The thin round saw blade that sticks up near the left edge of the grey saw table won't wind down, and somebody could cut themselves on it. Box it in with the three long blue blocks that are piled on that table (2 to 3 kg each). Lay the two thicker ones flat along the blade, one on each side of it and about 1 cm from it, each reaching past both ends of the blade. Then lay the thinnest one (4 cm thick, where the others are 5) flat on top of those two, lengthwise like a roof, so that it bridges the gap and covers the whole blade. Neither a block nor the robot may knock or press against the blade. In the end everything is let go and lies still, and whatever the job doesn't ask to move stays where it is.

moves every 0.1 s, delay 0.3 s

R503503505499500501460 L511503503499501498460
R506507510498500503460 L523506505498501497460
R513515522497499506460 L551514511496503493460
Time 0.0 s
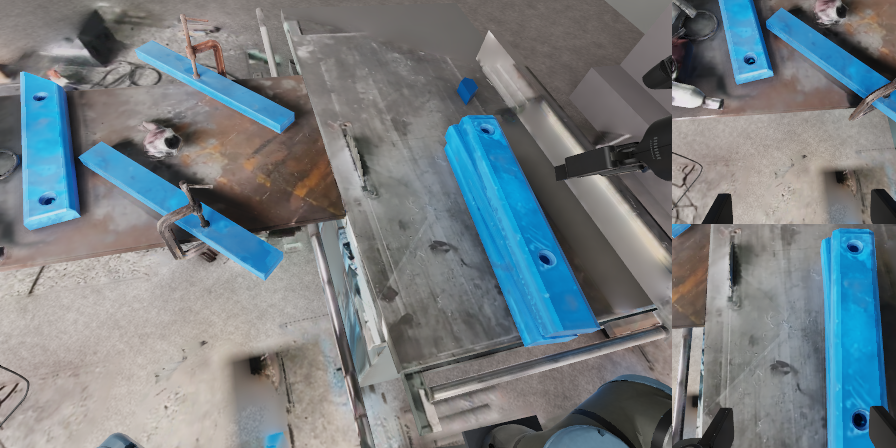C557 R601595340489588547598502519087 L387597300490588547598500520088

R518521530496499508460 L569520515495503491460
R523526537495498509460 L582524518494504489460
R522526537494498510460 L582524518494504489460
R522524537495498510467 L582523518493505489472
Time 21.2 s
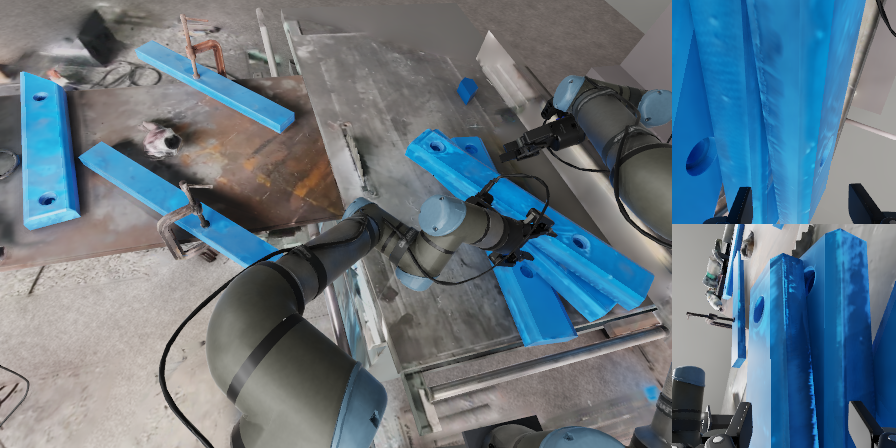C557 R625662413411541482533588534066 L630662351590541513535414536068

R554503448495485495500 L459500540505488505500
R554504447495485495500 L459500540505488505500
R554503447495485494500 L459500541504488505500
R554504447495485495500 L460501541504489504500
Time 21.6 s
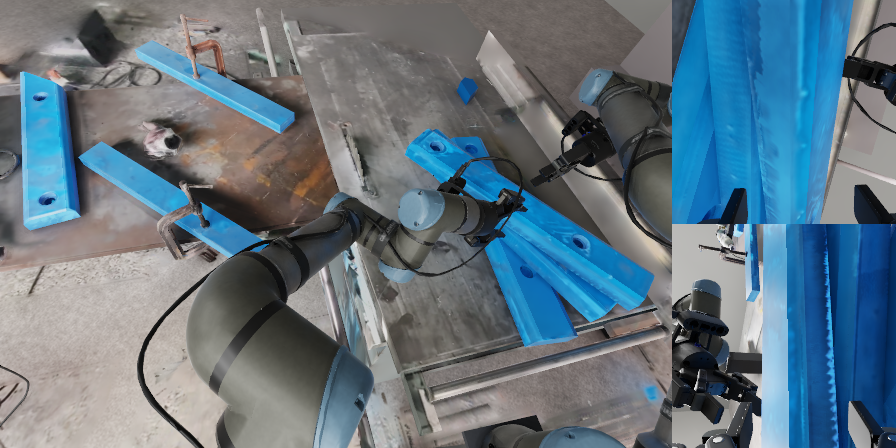C557 R642661392417541461529590533066 L616663366585544529532413536071

R551505445495485495500 L463503543504489505500
R548506442495485495500 L466505545505489505500
R533505456496489496500 L477504535504492504500
R520503472497493497500 L485507522502495502500
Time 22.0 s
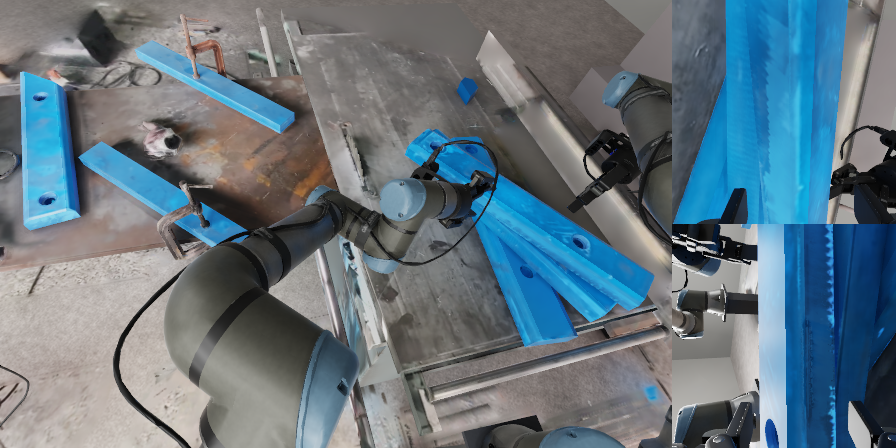C557 R661662373429543444529590533066 L602663381577547543532413536071

R507501491 L494505508
R503500495 L497505504
L499504501
L500504501
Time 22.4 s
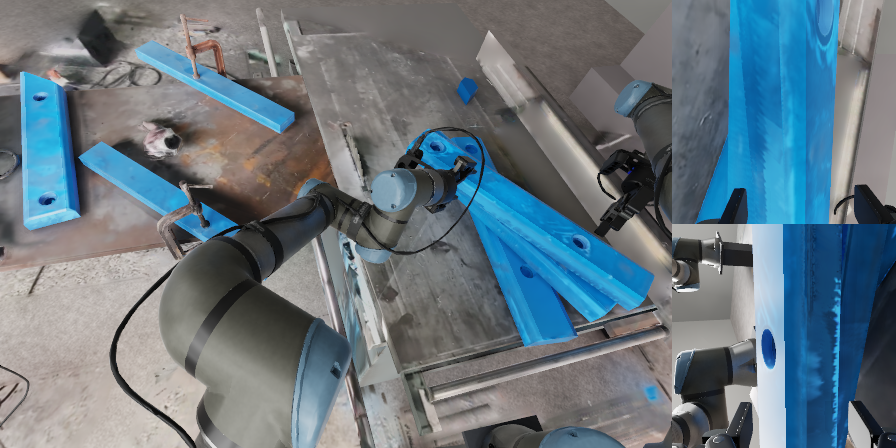C557 R672664359439544434529590532066 L595663391571547551533412535071

L499504501
L499504501
L499503500
L500502500
hold
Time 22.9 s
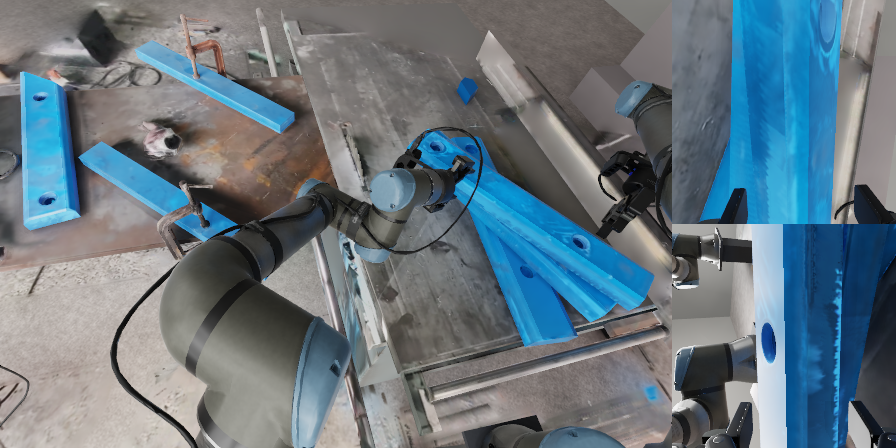C557 R672664358440544433529590532066 L594664392571547552533412536071

hold
hold
hold
R499505498500501500500 L502504502
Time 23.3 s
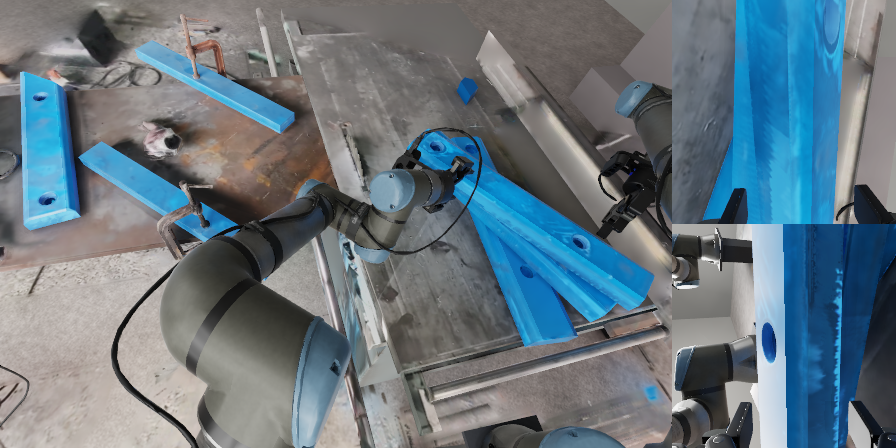C557 R672664358440544433529590532066 L594665392571548552533413536071

R497510495 L504509504
R492516490501502500500 L509516509500501500500
R489518486 L512519512500502500500
R487513485 L514514515
R487506486 L514507514
R490500491 L510501510
